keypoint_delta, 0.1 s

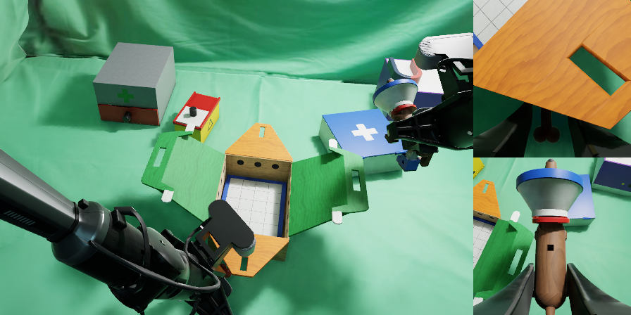R 264 360 425, -10 81 58, 98 0 18, 30. L -16 559 320, 29 85 43, 63 17 -76, 35. Camera 575, 2 69 72, 100 -4 0

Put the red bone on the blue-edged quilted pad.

R500500500530500506471500495 L500501501495500506500500498
